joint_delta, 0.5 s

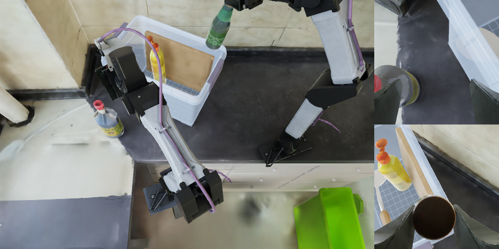R joints 28 95 139 -67 8 7, 351 -64 461, 86 30 -40, 31 -95 -6, 33. L joints 10 61 67 -34 -5 -2, 320 300 281, 84 24 -48, 26 -96 -2, 63. Camera -168 275 895, 40 -17 -90, -35 -94 2

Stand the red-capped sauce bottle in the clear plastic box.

R552568493549496500467 L619437401529533519499
